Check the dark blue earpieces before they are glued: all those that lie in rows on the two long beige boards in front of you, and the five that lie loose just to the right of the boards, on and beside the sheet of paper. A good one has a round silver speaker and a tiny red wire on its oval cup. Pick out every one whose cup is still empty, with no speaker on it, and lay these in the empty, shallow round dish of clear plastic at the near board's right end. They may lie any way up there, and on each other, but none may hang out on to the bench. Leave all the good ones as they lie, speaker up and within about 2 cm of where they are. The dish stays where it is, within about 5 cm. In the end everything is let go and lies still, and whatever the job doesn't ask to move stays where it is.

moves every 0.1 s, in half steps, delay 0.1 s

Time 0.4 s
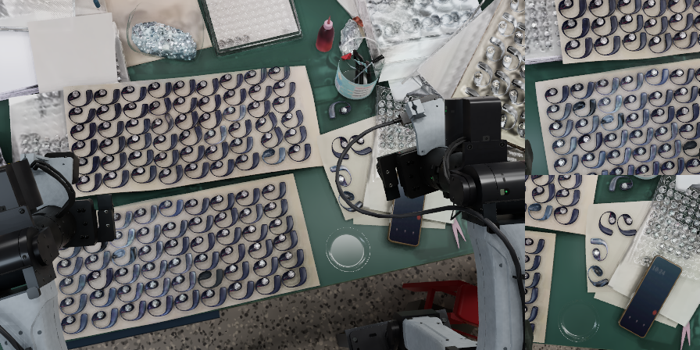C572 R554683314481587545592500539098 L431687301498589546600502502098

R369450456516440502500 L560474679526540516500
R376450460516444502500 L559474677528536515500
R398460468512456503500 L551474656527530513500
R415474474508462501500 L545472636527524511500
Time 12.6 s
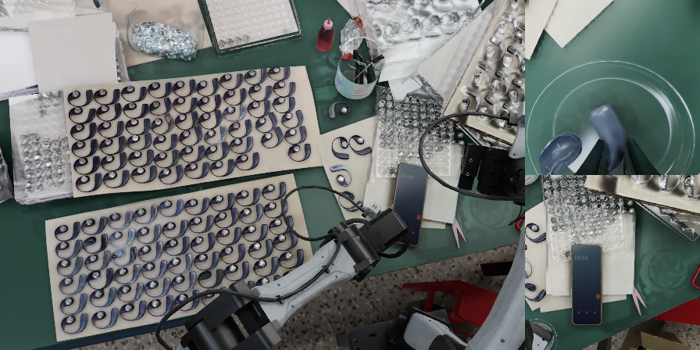C572 R594684313508588547598500483098 L545757291513598517574502433012

L519456512509500487490
L517456510509500489490
L515458509507500489490
L513460509507500491490
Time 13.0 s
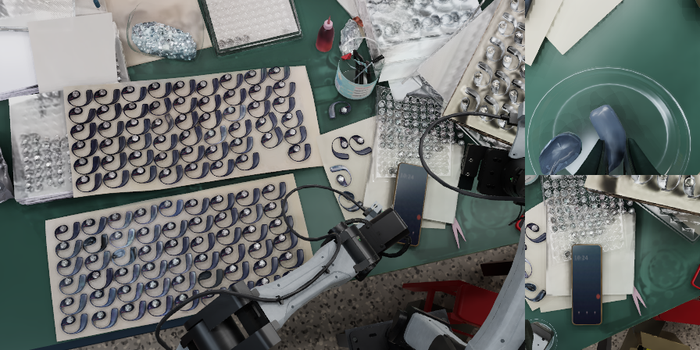C572 R594684313508588547598500483098 L546755292514597519574502433012

L511470507505500493490
L504486504
L498502500500500500504
L496510496
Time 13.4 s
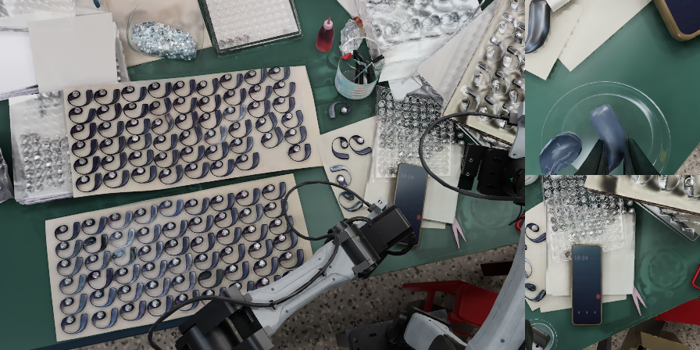C572 R594684313508588547598500483098 L548750293518596522574501433012

L496510496498500502490
L496510496
L496510496498500502504
L496510496
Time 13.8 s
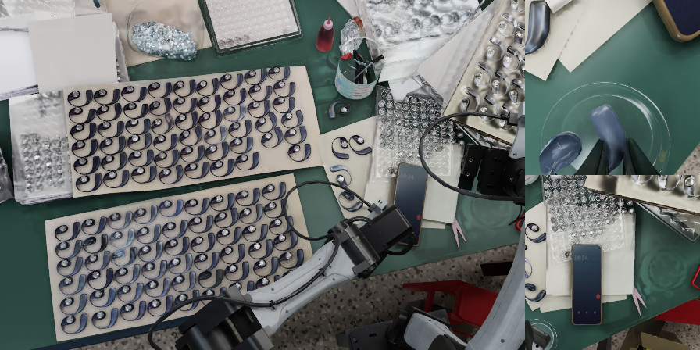C572 R594684313508588547598500483098 L548750293519596522574501433012

L496510496498500502490
L496510496
L496508496498500502504
L498504498
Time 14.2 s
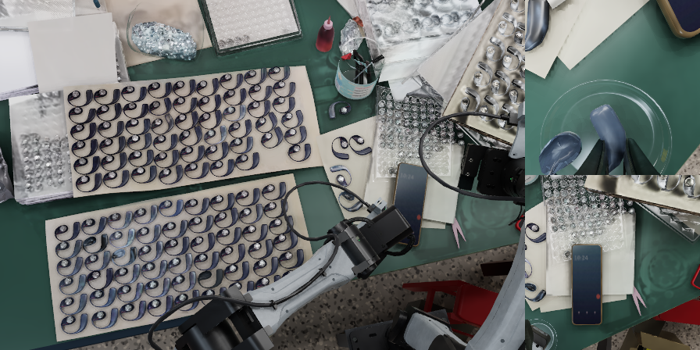C572 R594684313508588547598500483098 L548751293518596522574501433012

L500504500498500500490
hold
L500504500498500500504
hold
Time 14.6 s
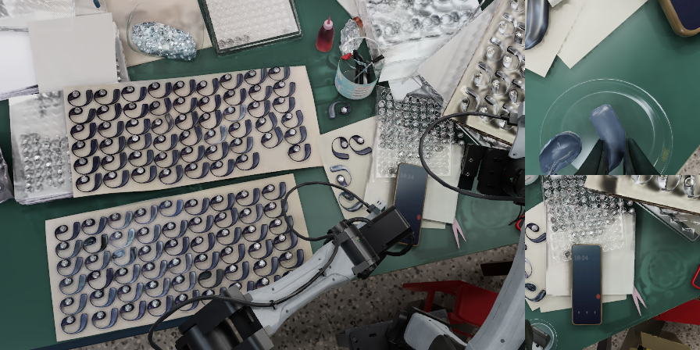C572 R594684313508588547598500483098 L548751293518596522574501433012

hold
L500510500498500502490
L500516498
L500524498496500504504
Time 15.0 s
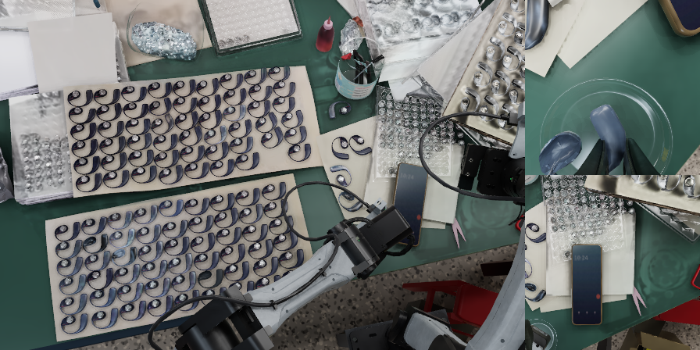C572 R594684313508588547598500483098 L548751293518596522574501433012

L500532500495500507500
L500536500495500507500
L500534500495500507490
L502524500
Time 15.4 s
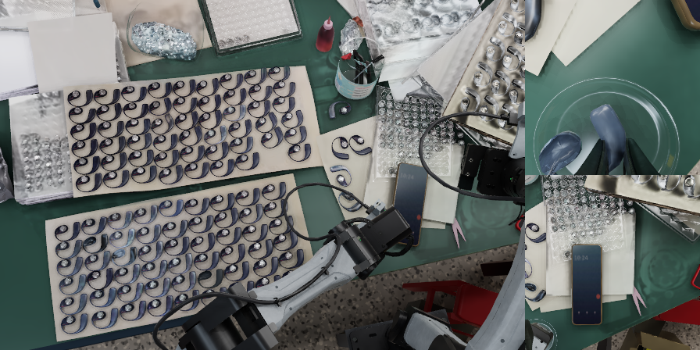C572 R594684313508588547598500483098 L547755292515597520574502433012

L504518502498500502504
L504514502
L504512502
L504512502498500502514
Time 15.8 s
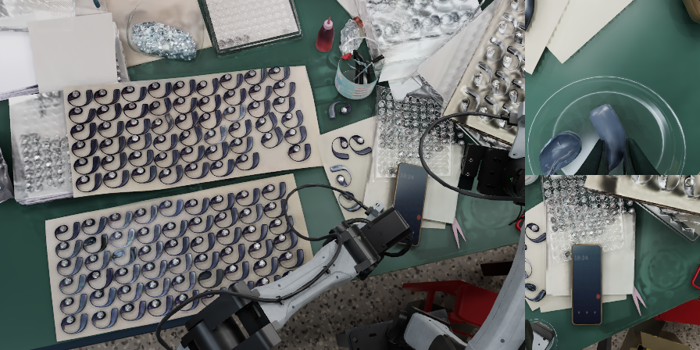C572 R594684313508588547598500483098 L547756292515597519574502433012

L504512504498500502508
L504512504
L504510502
L504496502500500500500
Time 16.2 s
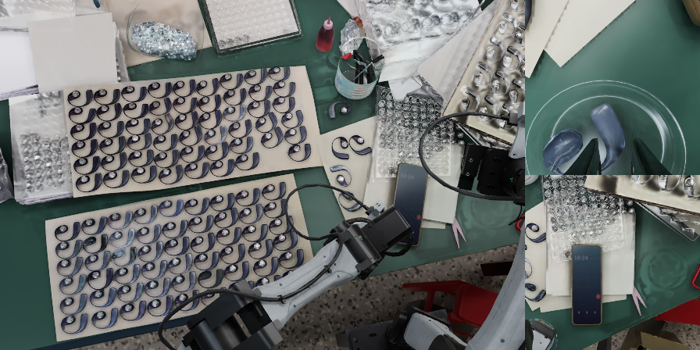C572 R594684313508588547598500483098 L548757293514597519574502433020

L504482502502500496500
L507460505505500491500
L509442507507502489500
L515416531510516483507
L519392552514532479507
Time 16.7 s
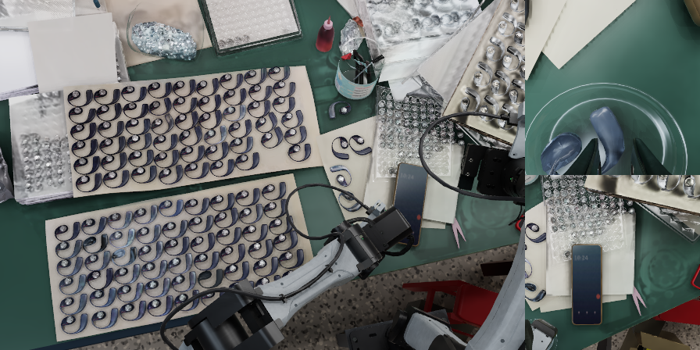C572 R594684313508588547598500483098 L549755294516597519572502431025

L528402586516538478500
L527428610516536480500
L522474598511524489494
L515532571504516500494
